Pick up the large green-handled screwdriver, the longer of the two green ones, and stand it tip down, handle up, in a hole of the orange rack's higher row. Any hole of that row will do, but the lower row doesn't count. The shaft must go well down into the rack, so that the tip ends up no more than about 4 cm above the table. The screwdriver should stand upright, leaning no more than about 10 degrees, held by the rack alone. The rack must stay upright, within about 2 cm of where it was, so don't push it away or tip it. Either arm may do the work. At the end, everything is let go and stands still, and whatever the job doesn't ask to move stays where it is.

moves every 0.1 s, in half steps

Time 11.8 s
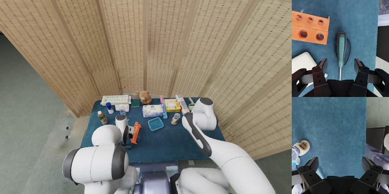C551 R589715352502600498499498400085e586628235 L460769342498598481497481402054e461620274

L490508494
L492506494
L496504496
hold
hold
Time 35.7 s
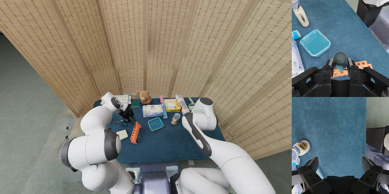C551 R589715352502600498499498400085e586628235 L479733375560577478463502407025e452622287

L498530500
L498534500
L498532502
L498532502
L498534502
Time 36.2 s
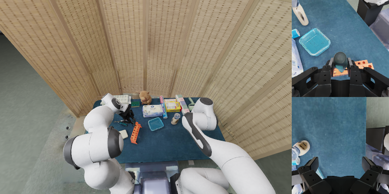C551 R589715352502600498499498400085e586628235 L479736375560577478463503407025e455622289

L498532502
L498532500
L498532500
L498532500
L498532500
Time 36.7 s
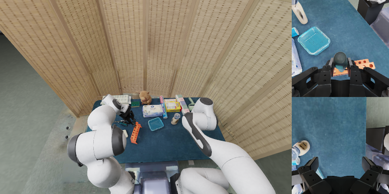C551 R589715352502600498499498400085e586628235 L479739376560577478463503407025e457623292

L498534500
L496532500
L496532500
L496534500
L496532500
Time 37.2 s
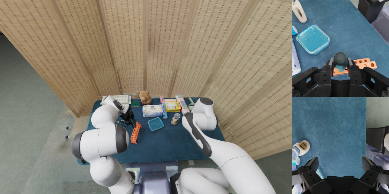C551 R589715352502600498499498400085e586628235 L479742376560577478463503407025e460623294

L496532500
L496534500
L496532500
L496534500
L496534498
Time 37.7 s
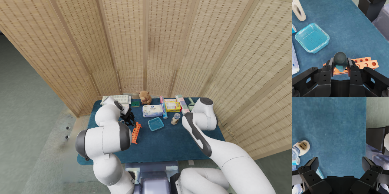C551 R589715352502600498499498400085e586628235 L479746376560577478463503407025e462624297

L496532498
L496534498
L496534498
L500500500500500500490
hold
